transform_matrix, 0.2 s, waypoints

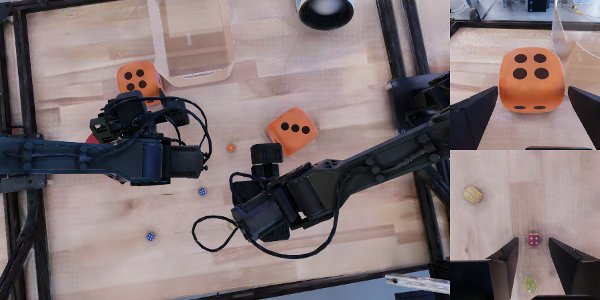R -136 -63 28, 2 25 -97, 100 -7 0, 35. L 89 154 77, 81 8 -58, 8 -100 -1, 79. Camera -97 -2 703, 9 0 -100, -14 -99 -1
right matrix: 0.068 0.998 0.018 -0.136 0.966 -0.070 0.251 -0.063 0.251 0.000 -0.968 0.028; gripper: 0.035
left matrix: 0.576 0.085 0.813 0.089 0.038 -0.996 0.077 0.154 0.816 -0.013 -0.577 0.077; gripper: 0.079

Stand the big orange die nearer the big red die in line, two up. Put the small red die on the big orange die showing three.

right matrix: 0.072 0.997 0.020 -0.136 0.966 -0.075 0.249 -0.062 0.250 0.002 -0.968 0.015; gripper: 0.029
left matrix: 0.572 0.085 0.816 0.094 0.034 -0.996 0.081 0.155 0.820 -0.019 -0.573 0.073; gripper: 0.076
